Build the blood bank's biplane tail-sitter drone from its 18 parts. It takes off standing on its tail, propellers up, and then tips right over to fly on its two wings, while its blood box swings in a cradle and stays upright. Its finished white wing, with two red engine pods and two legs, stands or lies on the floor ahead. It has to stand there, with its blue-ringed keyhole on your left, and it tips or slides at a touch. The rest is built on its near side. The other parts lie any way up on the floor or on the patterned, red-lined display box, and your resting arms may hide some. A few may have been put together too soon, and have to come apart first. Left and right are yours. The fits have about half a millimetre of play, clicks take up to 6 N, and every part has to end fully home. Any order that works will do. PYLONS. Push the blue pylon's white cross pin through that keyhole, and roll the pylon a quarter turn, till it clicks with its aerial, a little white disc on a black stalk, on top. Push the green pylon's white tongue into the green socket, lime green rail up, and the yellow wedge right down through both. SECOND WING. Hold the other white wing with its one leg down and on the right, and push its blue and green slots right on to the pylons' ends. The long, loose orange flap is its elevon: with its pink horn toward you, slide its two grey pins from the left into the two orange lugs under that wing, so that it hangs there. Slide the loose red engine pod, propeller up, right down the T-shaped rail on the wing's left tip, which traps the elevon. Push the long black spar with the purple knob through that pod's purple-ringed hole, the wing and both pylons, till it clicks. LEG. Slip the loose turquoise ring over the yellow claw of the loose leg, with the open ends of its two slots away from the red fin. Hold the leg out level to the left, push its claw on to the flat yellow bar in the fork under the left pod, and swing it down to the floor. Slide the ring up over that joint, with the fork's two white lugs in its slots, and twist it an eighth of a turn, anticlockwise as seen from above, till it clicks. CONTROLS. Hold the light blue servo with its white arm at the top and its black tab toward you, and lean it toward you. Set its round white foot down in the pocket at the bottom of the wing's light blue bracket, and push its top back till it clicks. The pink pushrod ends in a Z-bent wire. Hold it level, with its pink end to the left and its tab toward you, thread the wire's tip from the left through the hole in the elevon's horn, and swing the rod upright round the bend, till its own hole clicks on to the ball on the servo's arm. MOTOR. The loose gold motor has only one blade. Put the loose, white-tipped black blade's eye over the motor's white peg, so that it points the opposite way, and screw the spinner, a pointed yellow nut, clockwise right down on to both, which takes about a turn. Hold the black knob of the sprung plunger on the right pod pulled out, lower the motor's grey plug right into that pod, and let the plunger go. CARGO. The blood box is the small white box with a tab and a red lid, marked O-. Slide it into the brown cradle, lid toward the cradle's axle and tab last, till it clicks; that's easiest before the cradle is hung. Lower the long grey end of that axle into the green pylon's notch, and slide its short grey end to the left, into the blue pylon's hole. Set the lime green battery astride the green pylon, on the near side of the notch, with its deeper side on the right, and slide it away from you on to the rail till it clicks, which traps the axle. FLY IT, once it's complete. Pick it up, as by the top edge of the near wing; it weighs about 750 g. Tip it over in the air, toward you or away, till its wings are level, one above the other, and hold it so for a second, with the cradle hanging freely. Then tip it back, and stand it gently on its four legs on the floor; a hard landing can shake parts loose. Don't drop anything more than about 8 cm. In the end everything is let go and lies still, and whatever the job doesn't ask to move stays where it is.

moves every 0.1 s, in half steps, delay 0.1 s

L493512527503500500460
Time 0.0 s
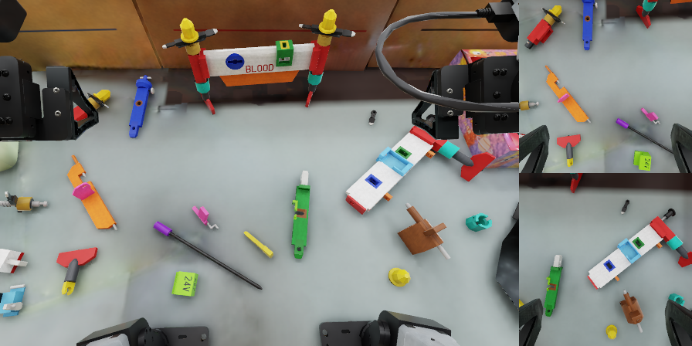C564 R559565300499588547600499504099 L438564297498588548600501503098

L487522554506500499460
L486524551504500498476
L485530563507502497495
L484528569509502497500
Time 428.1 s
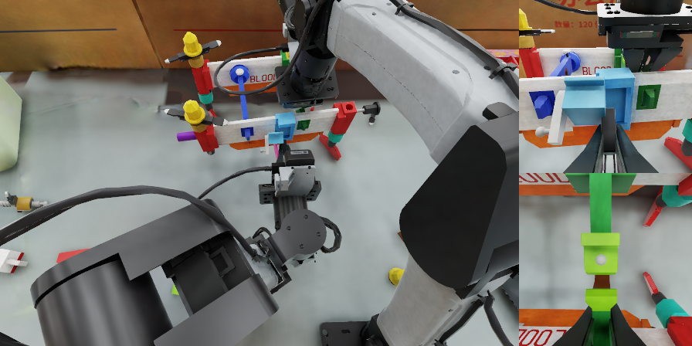C564 R518606339498596528599499512010 L511605312494500600600498506010

hold
R501498498500500500490
R501498498500500500490
R501498498500500500491
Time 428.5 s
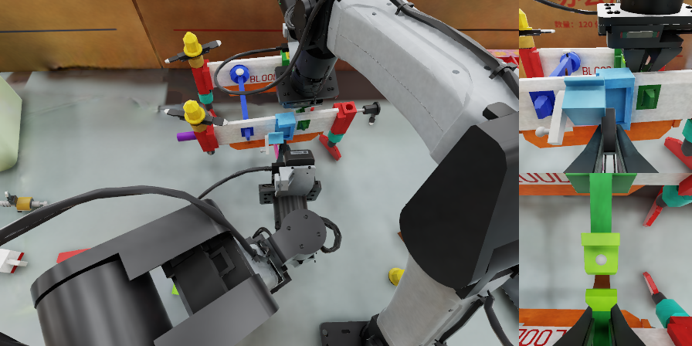C564 R518606339497596528599499512010 L511605312494500600600498506010

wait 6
L504498498500492500491
L505494496503482500491
L507496490503484500491
L503502482503490502491
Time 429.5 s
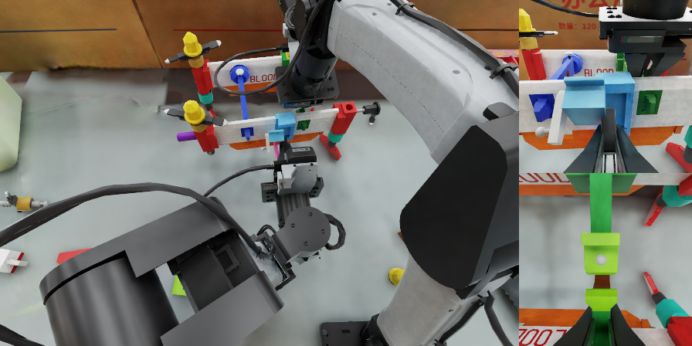C564 R518606339497596528599499512010 L512605313490499599599497510010

L506502485503494502491
L511500491
L517498497
L519494497
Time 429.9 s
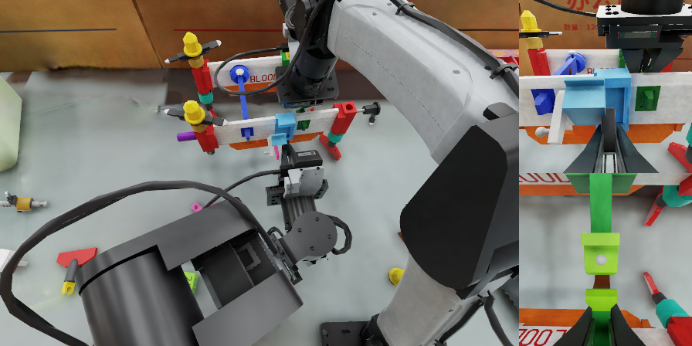C564 R518606339497596528599499512010 L513605312486498599599498514010

L519496497503500500491
L522500496
L519502494
L513500492
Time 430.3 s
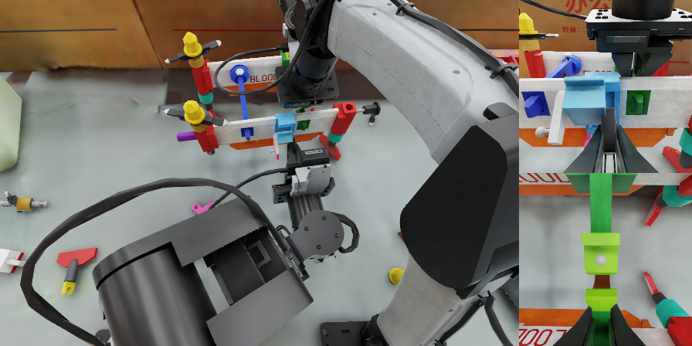C564 R518606339497596528599499512010 L516605313486497599599497514010

L507498493
L506500495
L507500493
L505500493
L505500493
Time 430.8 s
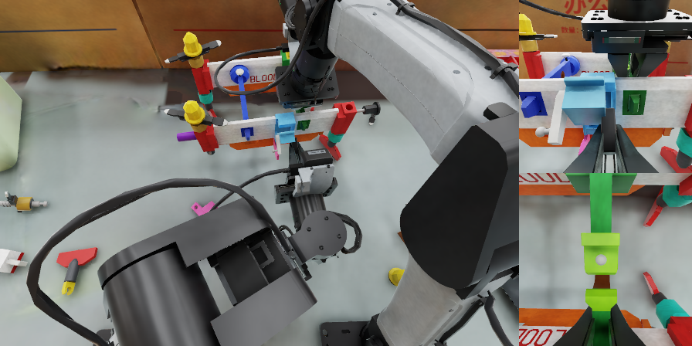C564 R518606339497596528599499512010 L516605313486496599599497514010

L502500497
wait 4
L501500498
L499500504
L499500509
L496500512
L497500515
L497498518
L497498522
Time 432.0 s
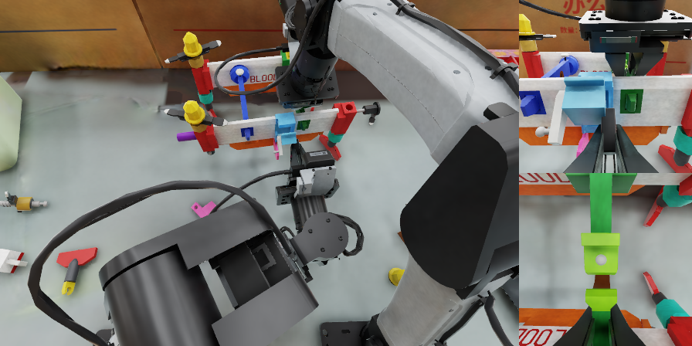C564 R518606339497596528599499512010 L517604312486496599599497514010

L500502517
L502504514
L508504510497502500491
L508506510
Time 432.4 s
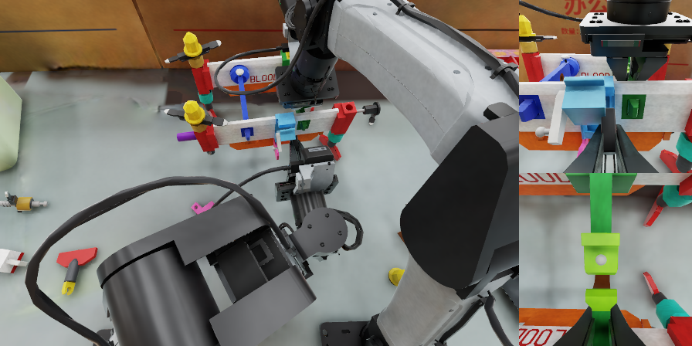C564 R518606339497596528599499512010 L516604314485496599599497515010

L506510509494502501491
L504512508494502498491
L501512508494502498491
L501508508495502497491
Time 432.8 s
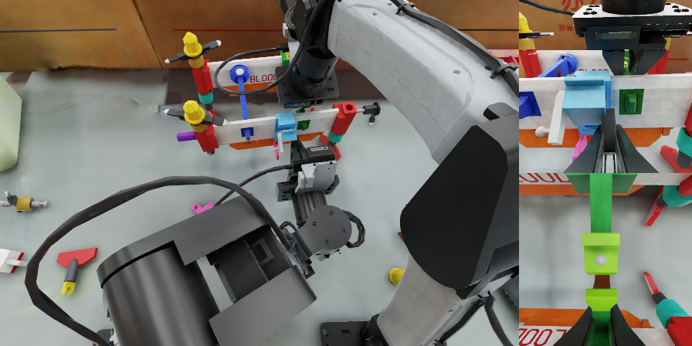C564 R518606339497596528599499512010 L517606314485498599599499515009

L501506508495502497491
L501504508496502495491
L499504509493502495491
L499504509490502493491
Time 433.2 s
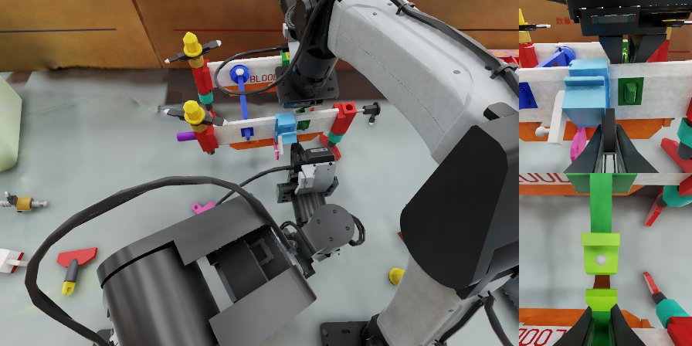C564 R518606339497596528599499512010 L517608314486501599599500514009

L498502510489500492491
L496500509489500492491
L496500509493500493491
L496498509495500494491
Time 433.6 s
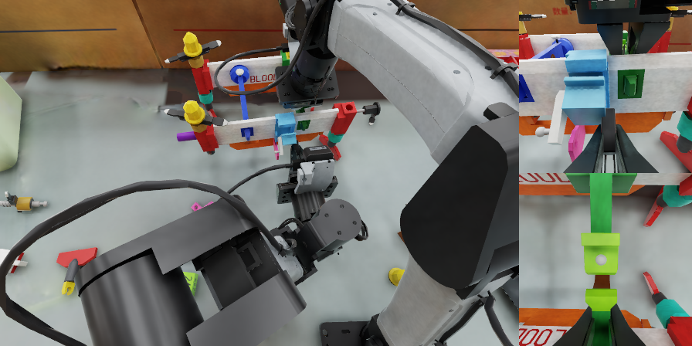C564 R518606339497596528599499512010 L518610314486506599599500514009

L496494509497500493491
L496494509
L496494509
L496494509
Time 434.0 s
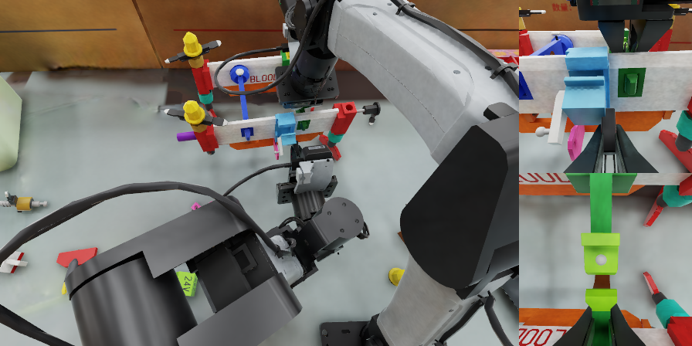C564 R518606339497596528599499512010 L518610314486507599599498514009

L497496508
L499496504
L502496501
L501494498
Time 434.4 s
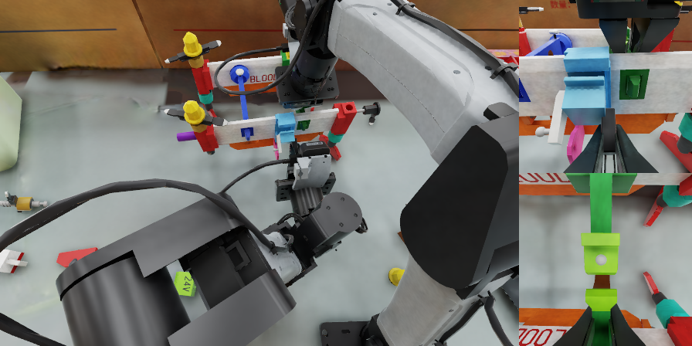C564 R518606338497596528599499512010 L517610316487509599599498513010

L501494498
L501494498
L501494498
L501494498
L501496498
L501496498
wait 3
L500498497
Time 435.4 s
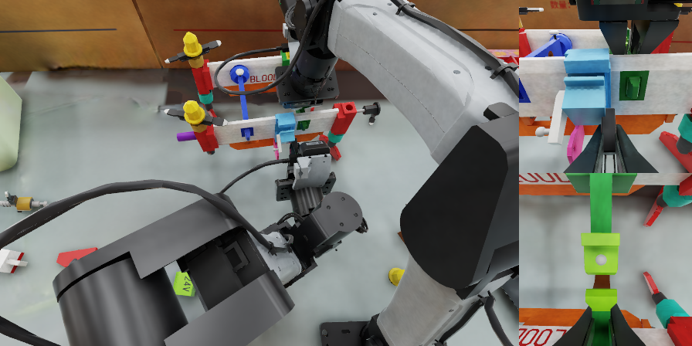C564 R518606338497596528599499512010 L517610316487509599599498513010

L500500497502502501491
L500504497
L500506497
L498512496
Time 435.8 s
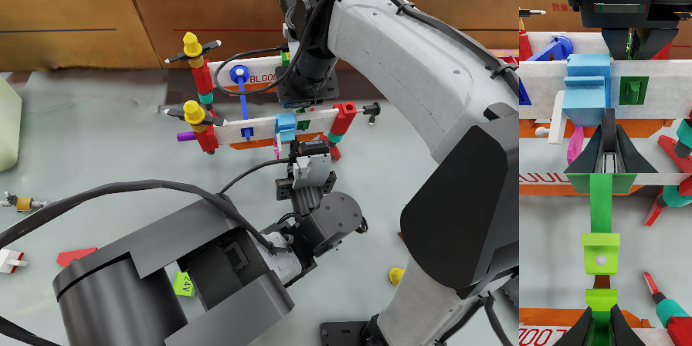C564 R518606338497596528599499512010 L517609316487507599599495513009

L498516499
L498520499497500505491
L500522500495498507491
L502524501495496507491
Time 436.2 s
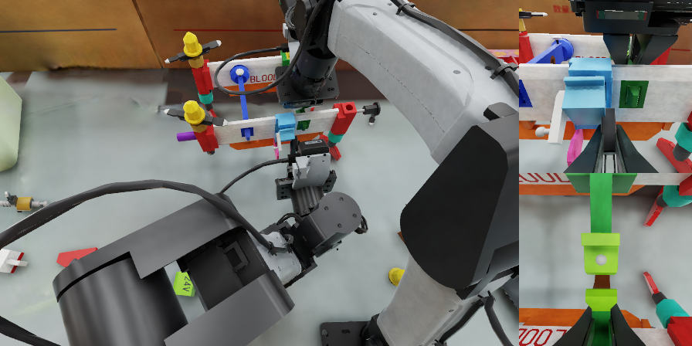C564 R518606338497596528599499512010 L517608316487507599599494514009

L502526501495496507491
L501528498495498507491
L501534498494502508491
L500536497494504508491
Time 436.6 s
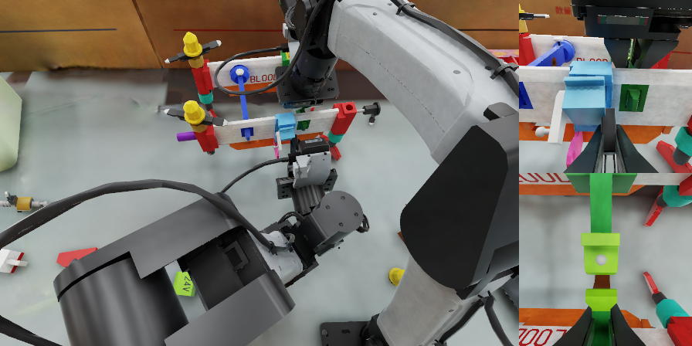C564 R518606338497596528599499512010 L517607316486506599599493515009

L500534497494504508491
L500534497494502508491
L498536499493502510491
L498536499493502510491
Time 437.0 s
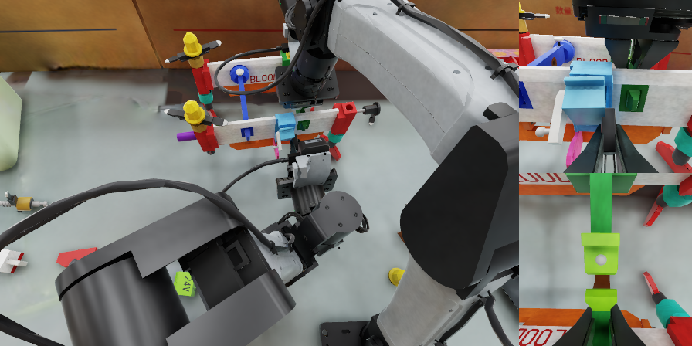C564 R518606338497596528599499512010 L517607316486506599599492515009

L498536499493502510491
L500530497494502508491
L500518497495502507491
L498510499
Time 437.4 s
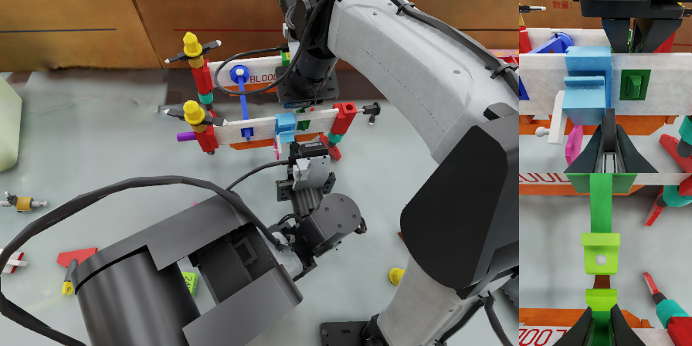C564 R518606338497596528599499512010 L517611316486507599599495514010

L498510499
L498510499
L498508499
L498508499
L498508499
L498508499
L498508499
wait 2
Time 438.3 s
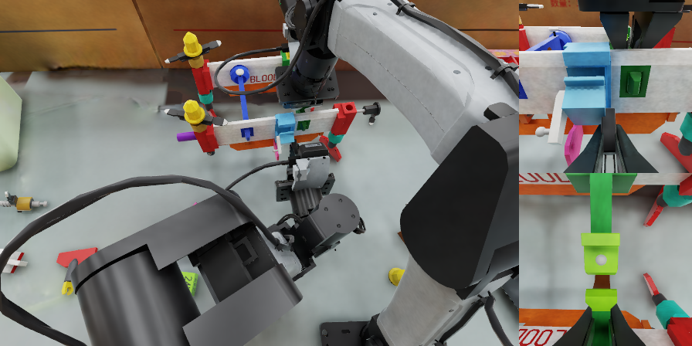C564 R518606338497596528599499512010 L517611316487508599599497513010

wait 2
L500498500493500500491
L499496502484500499491
L499492502478500497491
L499492502473500496491
L499494502473502496491
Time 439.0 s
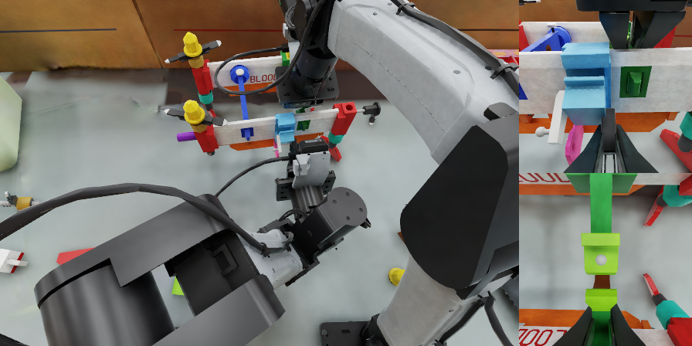C564 R518606338497596528599499512010 L517611316487515598599497513010

L500494500472502495491
L499492502469502495491
L499490502466502493491
L498490503463502494491
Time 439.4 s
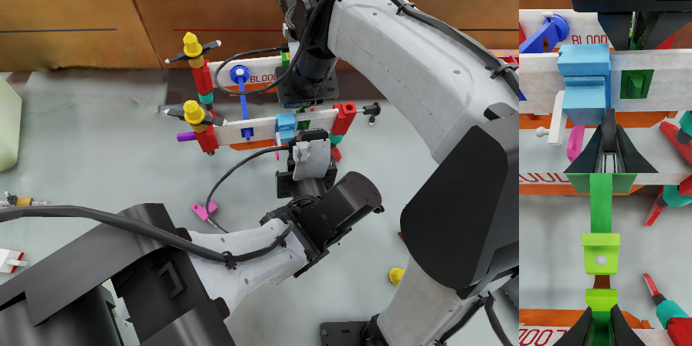C564 R518606338497596528599499512010 L517610316487528595599498514010

L498488503460504491491
L498488506461504493491
L498490506461504493491
L498492503473504493491
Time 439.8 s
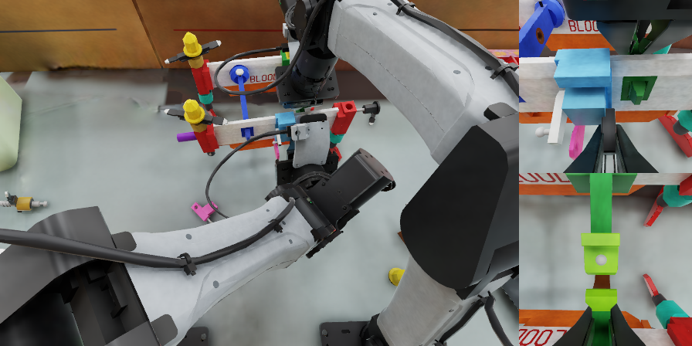C564 R518606339497596528599499513010 L517609317488544589599498515010

L498494503483504496491
L499494502491504496491
L499494504493502495491
L499494504495502497491
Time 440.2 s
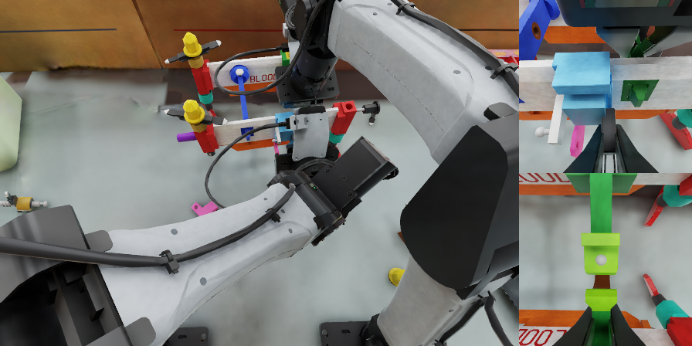C564 R518606339497596528599499513010 L517609317488550586599498515010

L499494504495502497491
L499494504495502497491
L499494504
L499494504
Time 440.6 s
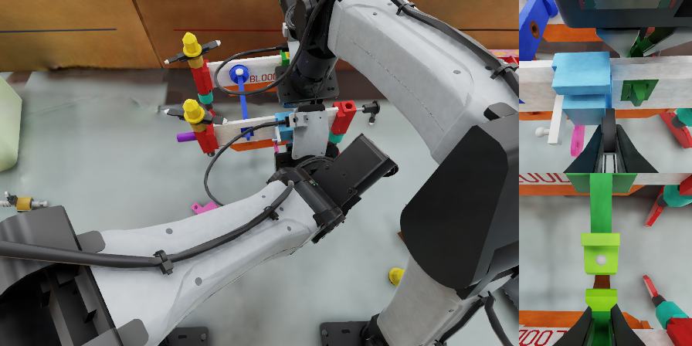C564 R518606339497596528599499513010 L517609317489552585599498514009

L500494503
L502494504
L502496504
L502494504
